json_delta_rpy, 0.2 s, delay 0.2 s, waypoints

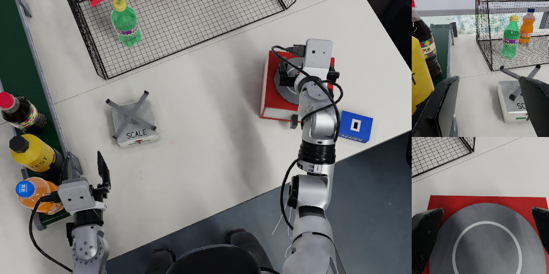R 427 -309 117, 77 -27 -58, -34 -94 -1, 82. L 316 181 170, 99 -7 -11, -7 -100 0, 54. Camera 78 4 941, 28 -7 -96, -25 -97 0

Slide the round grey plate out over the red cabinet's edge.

{"right": {"position": {"x": 19.5, "y": -9.3, "z": -29.2}, "rotation": {"roll": 2.0, "pitch": 6.0, "yaw": -1.4}}, "left": {"position": {"x": 0.0, "y": -0.6, "z": 0.0}, "rotation": {"roll": -0.3, "pitch": -0.1, "yaw": 0.0}}}
